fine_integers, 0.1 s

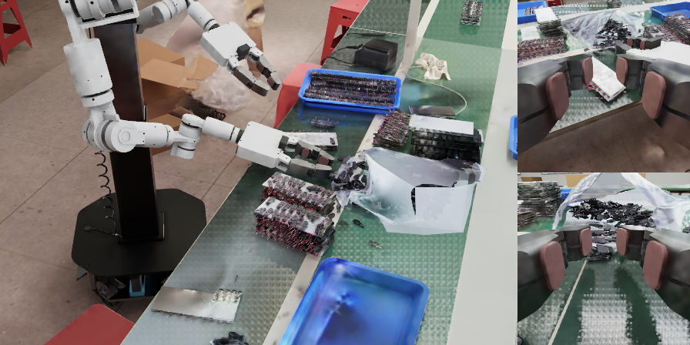R 629 -442 38, 90 -36 -24, -37 -93 -4, 43. L 492 -157 173, 58 -67 -46, -76 -64 -4, 45. Base. Camera 202 -2036 1131, 11 82 -56, 99 -13 0
62887,-44229,3829,22726,-4742,17929,4292,49158,-15715,17254,21491,-10295,13288,4458,0,0,0

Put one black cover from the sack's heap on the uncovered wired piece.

62935,-44315,3599,22684,-4784,17888,4271,49148,-15733,17264,21457,-10315,13294,4690,3,8,1
